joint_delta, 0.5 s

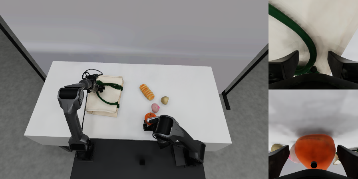R joints 67 130 -21 49 -62 13, 225 -88 38, 78 22 -58, -28 96 -1, 99. L joints 0 117 -63 11 19 -14, 423 323 70, 36 4 -93, -9 100 0, 61. Camera -178 20 1087, 52 2 -85, 6 -100 1

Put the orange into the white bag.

R474519482473494500500 L503524503522478478499
